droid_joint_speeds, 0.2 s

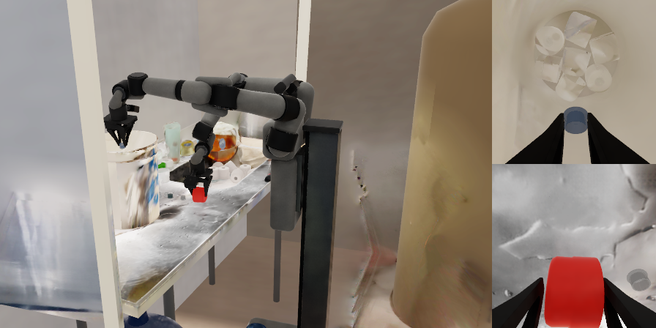R joints -96 4 -90 -100 64 67 -24, 348 81 41, 0 -9 -100, 99 11 -1, 50. L joints -105 47 -82 -62 25 8 -90, 537 280 283, 4 -13 -99, -100 -3 -3, 20. Torso joints 609. Base. Camera -339 1697 796, 28 -90 -34, -96 -30 0

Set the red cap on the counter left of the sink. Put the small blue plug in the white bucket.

[0.02, -0.01, -0.02, 0.01, 0.00, -0.02, 0.01, 0.24, 0.14, 0.00, -0.12, -0.15, 0.05, 0.00, 0.22, 0.95, 0.000, 0.000, 0.000, 0.00]
